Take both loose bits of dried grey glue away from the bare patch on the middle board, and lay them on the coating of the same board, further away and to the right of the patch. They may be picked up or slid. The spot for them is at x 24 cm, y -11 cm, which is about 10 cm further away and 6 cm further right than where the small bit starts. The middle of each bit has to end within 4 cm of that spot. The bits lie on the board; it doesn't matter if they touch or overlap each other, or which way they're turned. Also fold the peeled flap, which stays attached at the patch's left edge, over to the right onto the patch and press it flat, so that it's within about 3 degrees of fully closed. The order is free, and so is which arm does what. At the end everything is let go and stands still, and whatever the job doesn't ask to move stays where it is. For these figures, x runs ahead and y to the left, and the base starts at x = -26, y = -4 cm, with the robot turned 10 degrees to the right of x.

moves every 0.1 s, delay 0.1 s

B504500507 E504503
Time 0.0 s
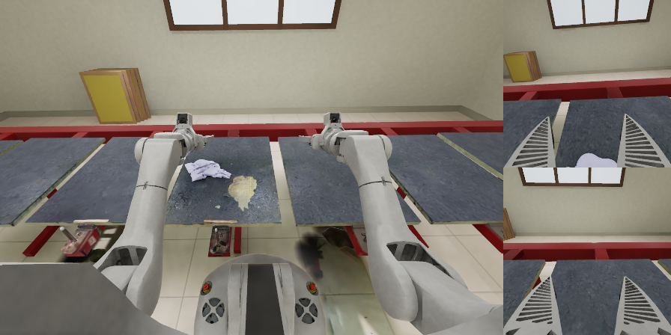C539 R566610437504546589600499495119e551587283 L442608440496542591600504503119e434588282 E500539

B509501512
B513501516
B517501519
B519502520
B519502520
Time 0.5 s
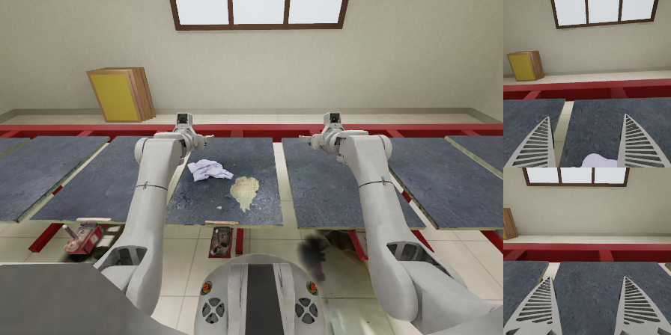C539 R567611441502546589600499498119e555588286 L442609441494542591600504505119e438589284 E500539

B519502520
B519502520
B519503520
B519503520
B520503519
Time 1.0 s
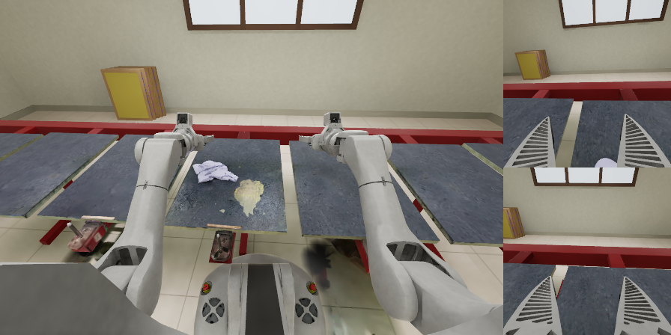C538 R566610441503546589600499497119e554587286 L442608441494542591600504505119e437588284 E500539

B520503519
B520502520
B520502520
B519502520
B519502520
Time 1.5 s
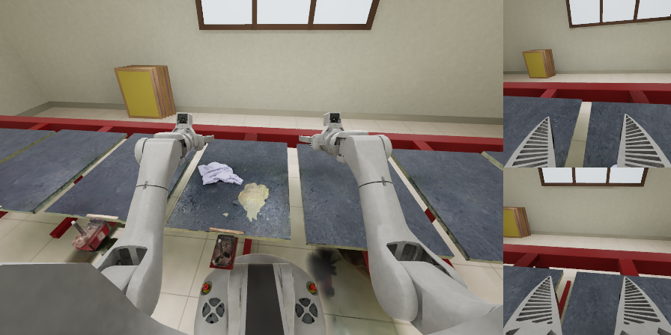C539 R561614439503546589600499496119e547591284 L436612440495542591600504504119e430592283 E500539

B519502520
B519502520
B520503520
B520503520
B520503519
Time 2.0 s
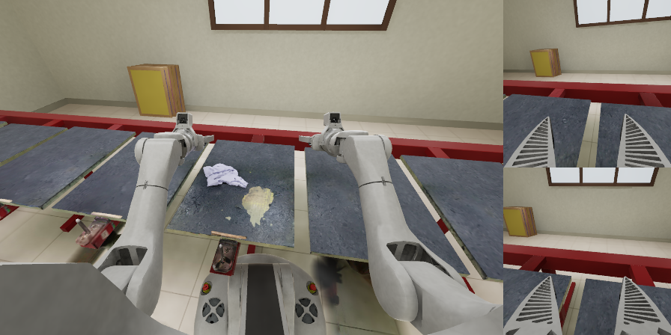C538 R566610439503546589600499497119e554587284 L441608440494542591600504505119e437587282 E500539

B520502519
B519502519
B519502520
B519502520
B520502520
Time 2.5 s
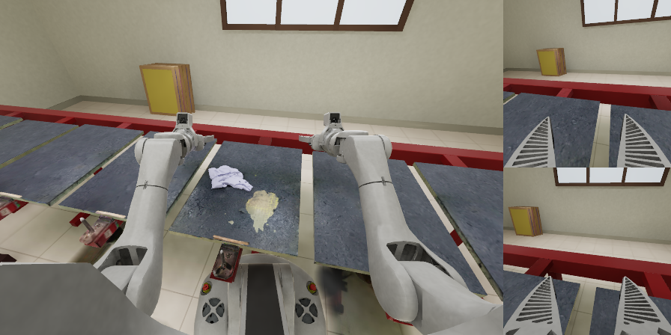C538 R566613439503546589600499497119e554590284 L441611439494542591600504505119e437591282 E500539

B520502520
B520502520
B520502520
B519502520
B519502520
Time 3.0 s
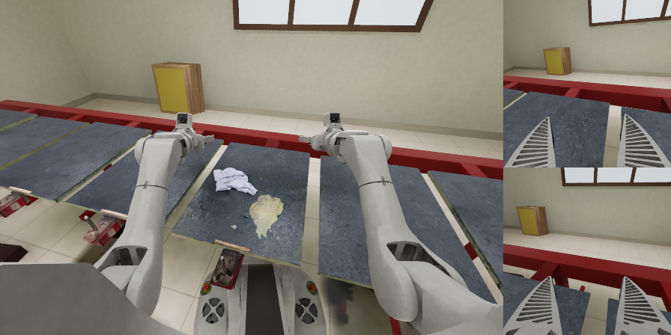C538 R566608442503546589600499497119e554585287 L441606442494542591600504505119e437585285 E500539

B519502520
B520502520
B520502519
B520502519
B520502519
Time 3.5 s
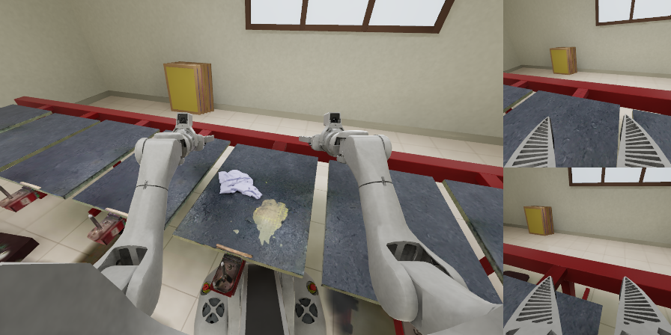C538 R566611441502546589600499498119e555588286 L442609440494542591600504505119e438588283 E500539

B520502520
B520502520
B520502520
B519502520
B515502514
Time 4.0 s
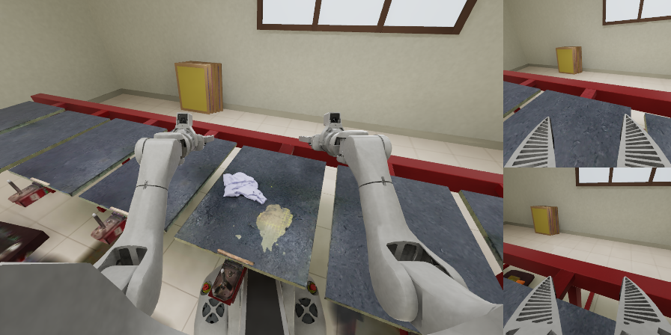C539 R565612438504546589600499496119e551589283 L440610440495542591600504504119e434589282 E500539

B510502508
B506501504
hold
hold
hold
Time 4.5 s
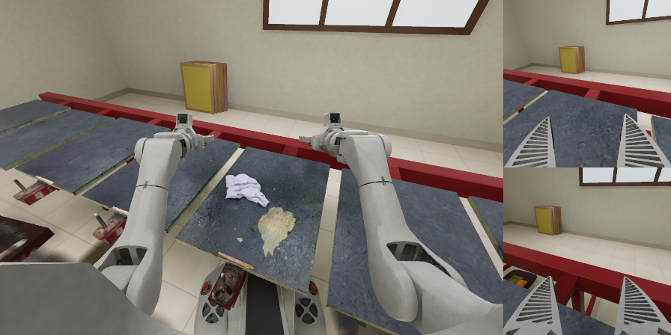C538 R566612440504546589600499496119e552589285 L441610442495542591600504504119e435589285 E500539

hold
R498500495499498499460
R495500491497496498460
R489502481494492495460
R485503473492488493460
R487503470491487491460
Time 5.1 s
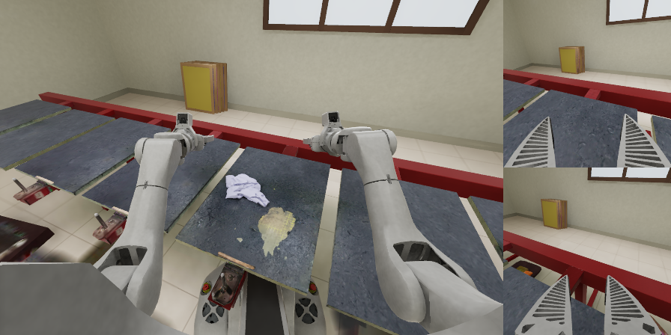C538 R561612434497552585600494508042e558589285 L441610442495542591600504504119e435589285 E500539

R487505468490487491480
R486503469490486491495
R487502469491486491500
R489502470491487491500
R489503469490487490500
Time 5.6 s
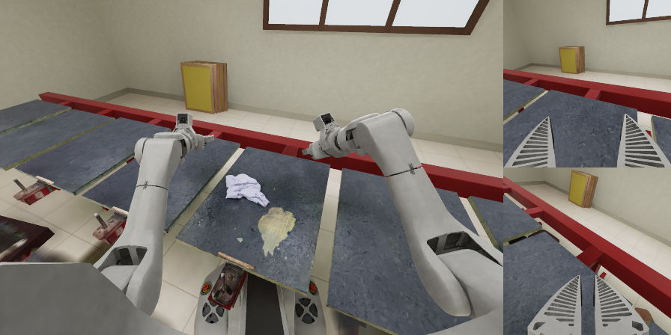C538 R552615420486565574594485532022e574587287 L441610442495542591600504504119e435589285 E500539

R493504465488486487500e582446527
R497506457486484485500e575438529
R501506455485483485500e565434529
R505503459486484485500e550434528
R508494473491487487500e531442526
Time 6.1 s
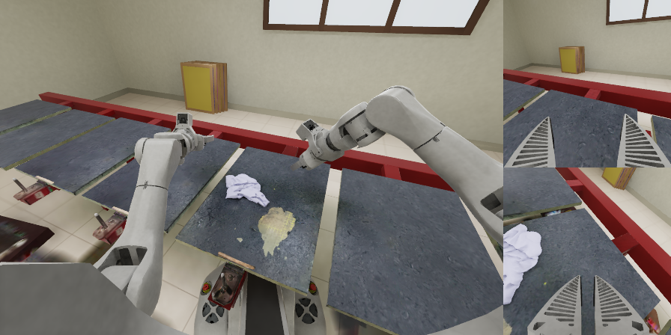C538 R540622401479581554578481559022e597570296 L441610442495542591600504504119e435589285 E500539

R500488484495488490500
R488493481493487492500
R484497476492486492500
R485495479493487492500
R484497478493486492500
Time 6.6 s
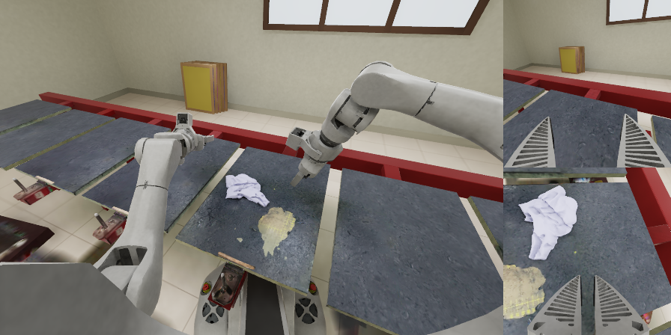C538 R537625385484593534558481580022e603548308 L441610442495542591600504504119e435589285 E500539

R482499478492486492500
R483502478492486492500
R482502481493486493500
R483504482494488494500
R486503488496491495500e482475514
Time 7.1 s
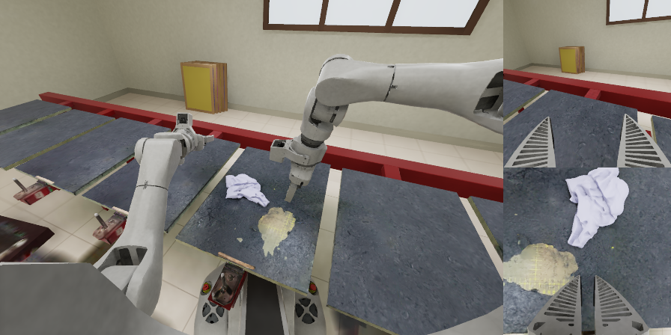C538 R529629371491599514534489593022e596535318 L441610442495542591600504504119e435589285 E500539

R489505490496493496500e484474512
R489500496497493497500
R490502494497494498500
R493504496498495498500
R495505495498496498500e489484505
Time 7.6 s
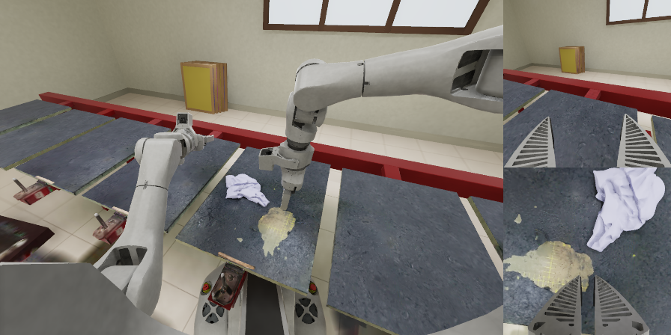C538 R525632366497600506522495597022e588527323 L441610442495542591600504504119e435589285 E500539

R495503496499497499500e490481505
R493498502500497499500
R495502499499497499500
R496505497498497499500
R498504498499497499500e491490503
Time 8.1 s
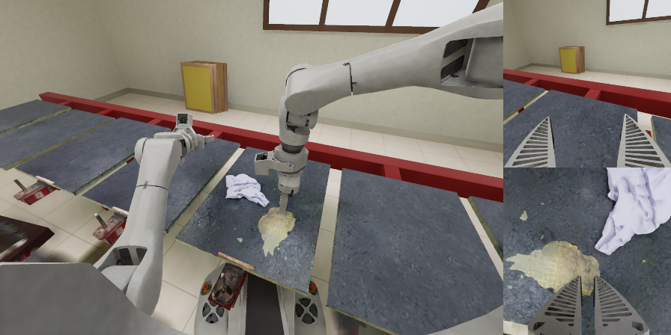C538 R524635364499600502517498598022e584522325 L441610442495542591600504504119e435589285 E500539

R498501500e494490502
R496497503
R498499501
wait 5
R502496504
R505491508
